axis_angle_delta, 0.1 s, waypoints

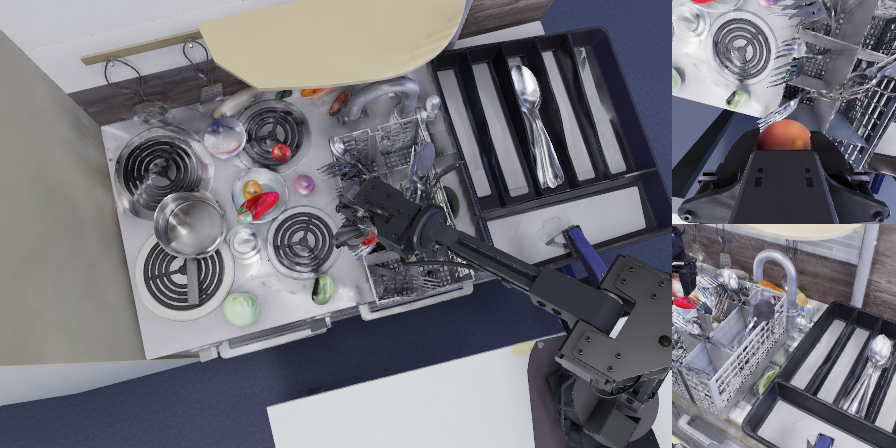R 283 212 195, -3 -1 -100, 24 -97 1, 39. Camera 148 301 995, 19 -6 -98, -30 -95 0

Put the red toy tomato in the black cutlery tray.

position: -1.3 -4.2 0.6; rotation: 0.25 -0.88 -0.40 2.7; gripper: 0.0
